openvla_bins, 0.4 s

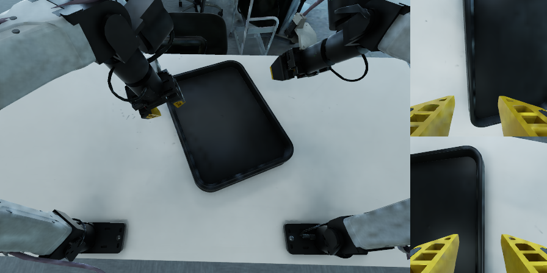R 213 -180 498, -37 -1 93, 90 -25 35, 45. L -96 -72 443, 20 31 93, 91 -40 -6, 45. Camera 548, 0 -39 -92

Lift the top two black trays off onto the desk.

120 146 159 129 128 128 119 134 142 161 128 127 128 120
